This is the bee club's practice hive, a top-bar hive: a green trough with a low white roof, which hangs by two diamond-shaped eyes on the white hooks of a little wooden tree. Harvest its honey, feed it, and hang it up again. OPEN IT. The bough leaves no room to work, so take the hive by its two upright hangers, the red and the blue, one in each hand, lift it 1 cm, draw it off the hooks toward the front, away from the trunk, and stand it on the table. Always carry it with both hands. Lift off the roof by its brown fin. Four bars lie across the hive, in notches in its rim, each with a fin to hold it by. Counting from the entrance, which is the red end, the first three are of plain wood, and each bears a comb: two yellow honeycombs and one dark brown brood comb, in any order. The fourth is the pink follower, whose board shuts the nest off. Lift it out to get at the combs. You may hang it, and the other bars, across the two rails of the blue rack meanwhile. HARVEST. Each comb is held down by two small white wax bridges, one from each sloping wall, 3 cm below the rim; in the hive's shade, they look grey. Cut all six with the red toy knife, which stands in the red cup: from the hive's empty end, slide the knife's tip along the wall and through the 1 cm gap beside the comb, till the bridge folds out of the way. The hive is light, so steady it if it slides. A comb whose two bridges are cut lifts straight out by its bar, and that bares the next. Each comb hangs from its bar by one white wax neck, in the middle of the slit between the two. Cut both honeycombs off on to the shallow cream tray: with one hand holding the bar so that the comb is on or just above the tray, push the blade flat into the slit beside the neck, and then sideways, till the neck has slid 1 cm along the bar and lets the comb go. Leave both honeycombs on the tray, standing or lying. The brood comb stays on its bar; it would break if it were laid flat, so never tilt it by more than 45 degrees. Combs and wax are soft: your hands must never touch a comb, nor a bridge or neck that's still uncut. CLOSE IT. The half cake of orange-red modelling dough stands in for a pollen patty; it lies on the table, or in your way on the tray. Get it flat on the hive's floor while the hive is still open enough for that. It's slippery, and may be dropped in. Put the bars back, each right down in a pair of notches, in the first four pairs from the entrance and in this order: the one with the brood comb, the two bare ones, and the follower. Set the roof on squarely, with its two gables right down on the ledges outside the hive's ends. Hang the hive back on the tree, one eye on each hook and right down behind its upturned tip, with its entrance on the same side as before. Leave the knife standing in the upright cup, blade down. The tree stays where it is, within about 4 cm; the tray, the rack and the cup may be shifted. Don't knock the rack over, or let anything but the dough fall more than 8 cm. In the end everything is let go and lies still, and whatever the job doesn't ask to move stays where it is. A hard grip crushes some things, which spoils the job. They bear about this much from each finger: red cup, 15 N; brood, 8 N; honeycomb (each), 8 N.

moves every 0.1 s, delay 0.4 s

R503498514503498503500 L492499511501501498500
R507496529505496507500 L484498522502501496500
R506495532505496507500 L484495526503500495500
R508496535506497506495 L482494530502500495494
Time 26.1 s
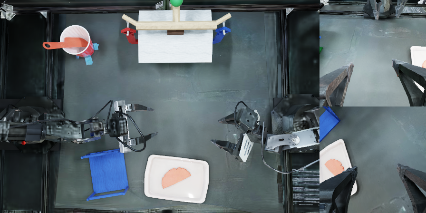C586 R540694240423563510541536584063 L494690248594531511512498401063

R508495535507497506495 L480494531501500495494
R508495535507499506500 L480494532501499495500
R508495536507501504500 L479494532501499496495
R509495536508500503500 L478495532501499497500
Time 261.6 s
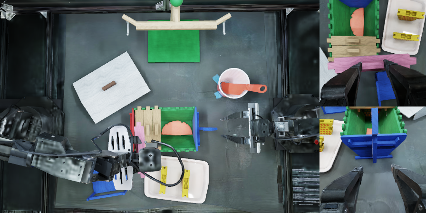C586 R547703242410543497497501600044 L487673230541591501507498400034

L517498507499502497490
L515498507499502497490
L513497505499502497490
L512496504500502497490
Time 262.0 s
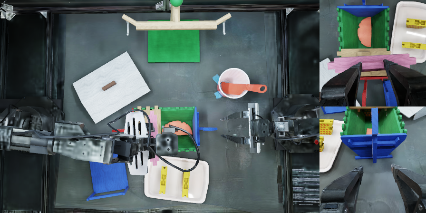C586 R547703242410543497497501600044 L495675237541591500505498400034

L511495503500502497490
L510496502499501497490
L510495503499501496490
L510495503499501497490
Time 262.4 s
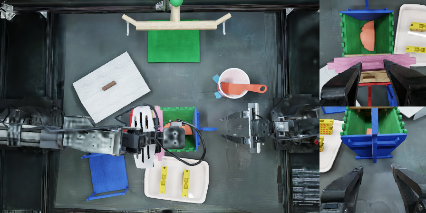C586 R547703242410543497497501600044 L498677240541591500503498400034

L508493502500502497490
L506492500500501497490
L505491498500501497490
L505491498500501497490
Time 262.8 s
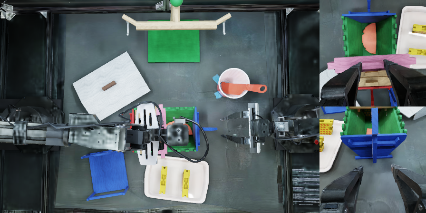C586 R547703242410543497497501600044 L500678242541591499503498400034

L505490497500501497490
L504490498499501497490
L503493498
L502495498
L501495499
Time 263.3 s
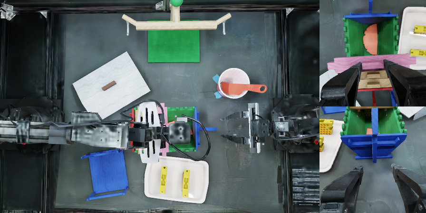C586 R547703242410543497497501600044 L501678242541591499503498400034

L500497500
L500497500
L500498500
hold
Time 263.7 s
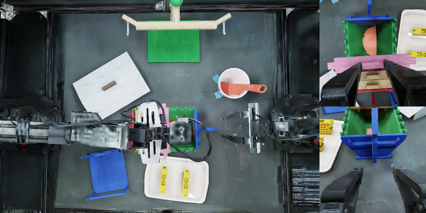C586 R547703242410543497497501600044 L502677242542591499502497400034

hold
hold
hold
L501502500501500499490
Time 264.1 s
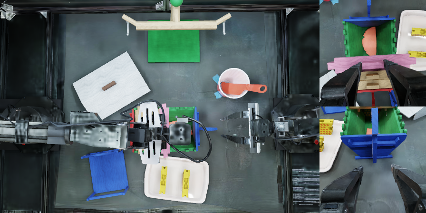C586 R547703242410543497497501600044 L502677242543590498502497400034

L502503500502501498490
L501507500
L499511499
L497512498
L496513498
L496515498
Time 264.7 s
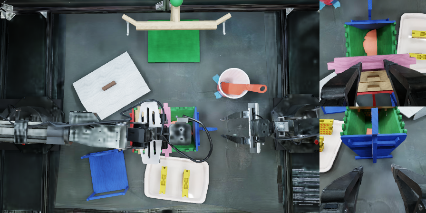C586 R547703242410543497497501600044 L503676242546589499502498400034

L496514498
L496515498
L496517499
L496516498500501503490
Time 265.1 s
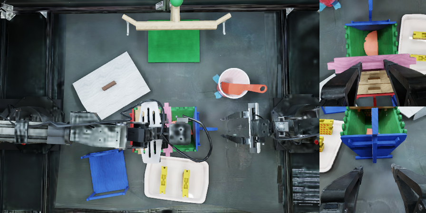C586 R547703242410543497497501600044 L503678242546589499501499400034

L496516498500501503490
L496518498
L496518499500500503490
L496518499500500503490
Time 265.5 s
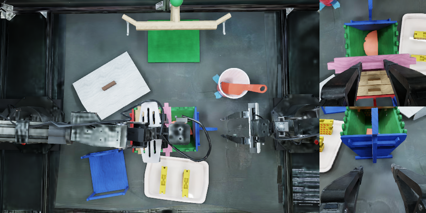C586 R547703242410543497497501600044 L503679242547588499501499400034

L496519499500500503490
L497518499500500503490
L496519499500500504490
L496519499500500503490
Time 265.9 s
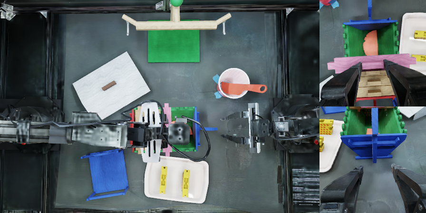C586 R547703242410543497497501600044 L503681242547588499501498400034

L495518499500500503490
L495519499500500503490
L496520499500500503490
L496518499500500503490
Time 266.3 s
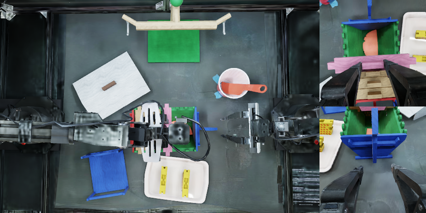C586 R547703242410543497497501600044 L504683242547588499501498400034

L495518499501500504490
L495519499501500504490
L496519499500500503490
L496519499
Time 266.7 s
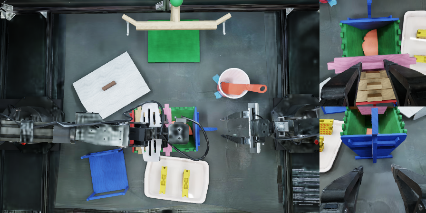C586 R547703242410543497497501600044 L504686242547588499501498400034

L495519499
L495518499500500504490
L495519499500500504490
L495519499500500503490
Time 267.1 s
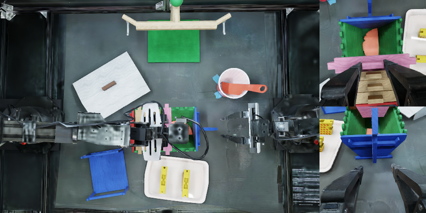C586 R547703242410543497497501600044 L504688242547588499500499400034

L495517499
L495518499500500503490
L495519499500499503490
L494518499501500503490
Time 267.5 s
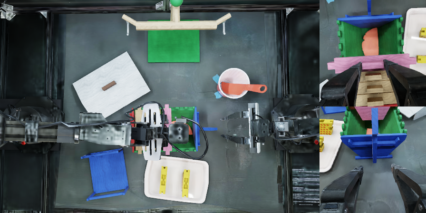C586 R547703242410543497497501600044 L504690242547588499500498400034

L495515499501500503490
L495513499500500503490
L495513498500500503490
L494512499500499503490
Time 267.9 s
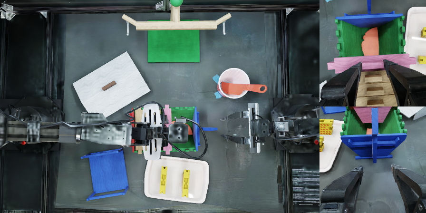C586 R547703242410543497497501600044 L504692242547588499500499400034

L495512499500499503490
L496509498
L497506498
L499502498
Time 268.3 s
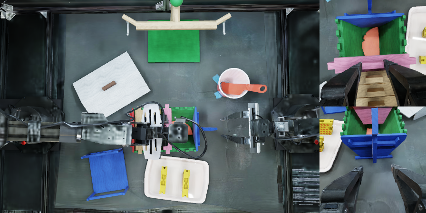C586 R547703242410543497497501600044 L503693242547588499501499400034

hold
hold
hold
L498502499
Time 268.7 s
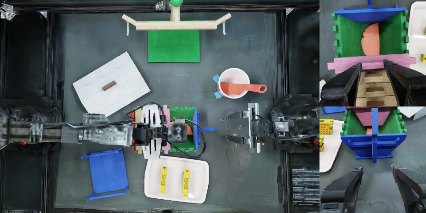C586 R547703242410543497497501600044 L502695242545589499501499400034

L497503499
L498502498
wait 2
L501498500
hold
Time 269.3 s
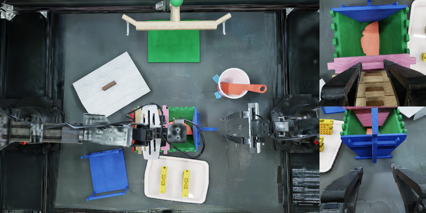C586 R547703242410543497497501600044 L502697242544590500501499400034

L501498500
L501498500
hold
L500501500
L501503500
L500506500
L500508500
L499510500
L499511501
L499508501
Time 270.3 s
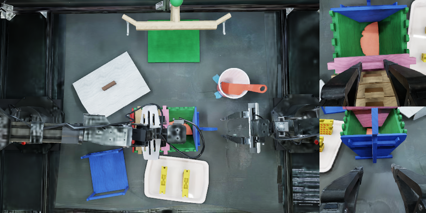C586 R547703242410543497497501600044 L502697241545589499501499400034

L499505500
L499504501
L499503501
L499503501
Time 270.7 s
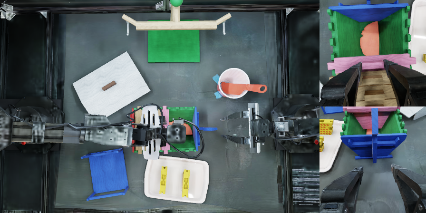C586 R547703242410543497497501600044 L502699241545589499501499400034

L499503501
L500502501
hold
L499502501
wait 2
